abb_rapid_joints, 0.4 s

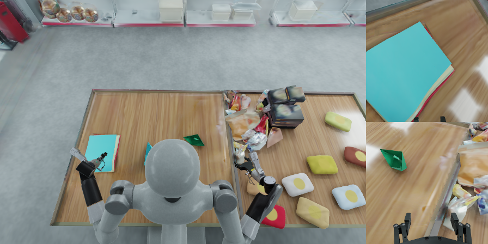R joints -42 17 60 -119 10 27 71, 253 -432 225, 74 31 -59, 39 -92 0, 69. L joints 25 25 -44 -113 -115 56 59, 310 487 163, 56 3 -83, 69 -58 44, 38. Camera -138 -32 1418, 50 -2 -87, -2 -100 1
T_ROB_R: MoveAbsJ [-41.8,17.2,59.8,-118.7,10.4,27.0,70.5], vmax, fine, tool0;
T_ROB_R: g_MoveTo 69.4;
T_ROB_L: MoveAbsJ [25.4,24.9,-44.2,-113.0,-115.0,55.5,59.5], vmax, fine, tool0;
T_ROB_L: g_MoveTo 38.4;

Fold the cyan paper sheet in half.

T_ROB_L: MoveAbsJ [26.5,30.3,-41.3,-109.4,-128.6,37.8,71.1], vmax, fine, tool0;
T_ROB_L: g_MoveTo 29.2;
